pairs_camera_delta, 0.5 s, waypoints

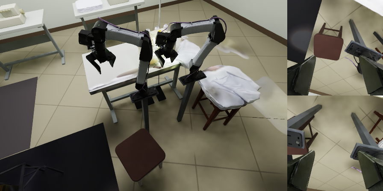R 169 -240 1032, -14 43 89, 83 -44 34, 87. L -238 -170 871, -20 47 86, 69 -55 47, 87. Camera 844, -5 -60 -80

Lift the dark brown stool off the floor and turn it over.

R: position x=-22 y=+197 z=-37 rotation rx=+1.3 ry=-9.8 rz=+5.9 | L: position x=+28 y=+125 z=-68 rotation rx=-5.0 ry=-1.4 rz=-11.9
